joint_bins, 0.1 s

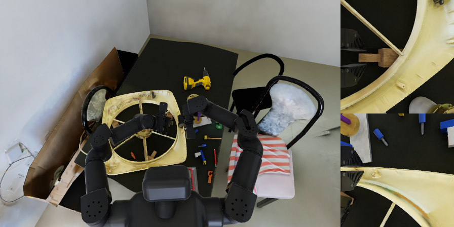R joints -96 -33 103 -77 26 -43 63, 547 -113 96, 29 2 -96, -10 100 -1, 7. L joints -84 21 -94 -73 124 33 49, 610 -12 49, 48 -13 -87, -25 -97 1, 25. Camera -105 -22 1185, 57 -1 -82, -4 -100 -2

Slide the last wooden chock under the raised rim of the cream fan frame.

128 128 128 128 128 128 128 0 128 128 128 128 128 128 128 59
